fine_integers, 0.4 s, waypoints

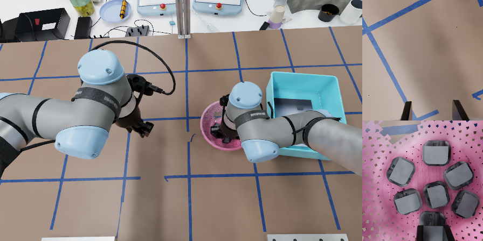R 442 -149 34, 0 0 -100, -10 -100 0, 23. L 420 154 191, 0 0 -100, -42 -91 0, 42. Camera 167 -10 806, 42 4 -91, -2 -100 -5
44238,-14932,3399,-31357,1537,47,2255,42030,15351,19093,-30659,6663,-3,4237

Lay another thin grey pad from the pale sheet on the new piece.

44748,-14986,3111,-31342,1812,44,1238,42026,15352,19088,-30664,6673,-7,4233
